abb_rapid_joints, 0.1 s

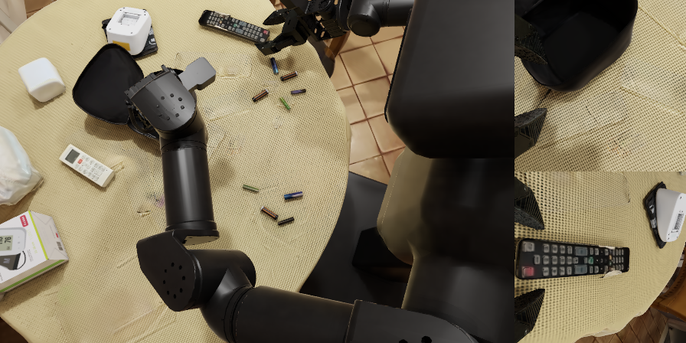R joints 19 -38 4 -92 -38 15 -2, 417 -410 16, 77 2 -64, 3 -100 0, 72. L joints -56 10 -75 -74 -36 32 -79, 493 -25 113, 10 -5 -99, -87 48 -11, 55. Camera 193 195 955, 9 -23 -97, -93 -36 0
T_ROB_R: MoveAbsJ [18.9,-37.5,3.6,-92.2,-38.2,15.5,-2.4], vmax, fine, tool0;
T_ROB_R: g_MoveTo 71.6;
T_ROB_L: MoveAbsJ [-56.2,9.6,-75.0,-73.8,-36.3,31.7,-79.2], vmax, fine, tool0;
T_ROB_L: g_MoveTo 55.0;

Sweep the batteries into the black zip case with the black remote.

T_ROB_R: g_MoveTo 67.5;
T_ROB_L: MoveAbsJ [-56.3,9.4,-75.3,-73.5,-36.3,31.6,-79.2], vmax, fine, tool0;
T_ROB_L: g_MoveTo 52.7;
